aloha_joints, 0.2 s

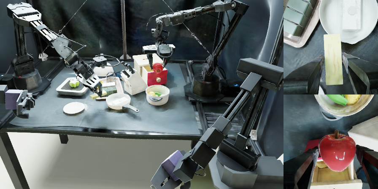R joints -1 -21 36 -1 74 -107, 12 -223 148, 1 1 -100, -29 96 0, 52. L joints -33 19 6 33 63 -93, -156 44 84, 36 -33 -87, -70 -71 -2, 25. Camera -1017 -215 598, 86 6 -51, 7 -100 0
[-0.571, 0.337, 0.108, 0.568, 1.107, -1.631, 0.41, -0.021, -0.360, 0.622, -0.009, 1.284, -1.869, 0.87]

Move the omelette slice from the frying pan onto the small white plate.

[-0.637, 0.288, 0.208, 0.582, 1.095, -1.721, 0.32, -0.128, -0.336, 0.602, -0.007, 1.282, -2.005, 0.79]
